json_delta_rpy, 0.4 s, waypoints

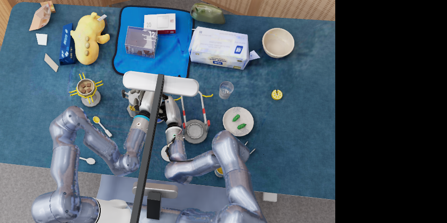R 416 80 105, 23 97 2, 96 -23 -16, 26, tips -16 100 117, -32 125 137, -27 82 75, -44 82 67, -61 88 57. L 432 105 135, 20 28 -94, 83 -56 1, 25, tips 31 94 113, 58 122 134, 54 83 87, 90 89 99, 80 91 59. Camera -82 -48 1505, 32 3 -95, 11 -99 0

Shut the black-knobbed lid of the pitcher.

{"right": {"position": {"x": 4.8, "y": -4.0, "z": 3.2}, "rotation": {"roll": 0.1, "pitch": -1.2, "yaw": -0.6}, "grip": 0.31}, "left": {"position": {"x": -1.0, "y": -1.4, "z": 0.3}, "rotation": {"roll": -0.1, "pitch": -0.1, "yaw": 0.0}, "grip": 0.32, "middle": {"middle_x": 0.0, "middle_y": 0.0, "middle_z": -0.1}}}
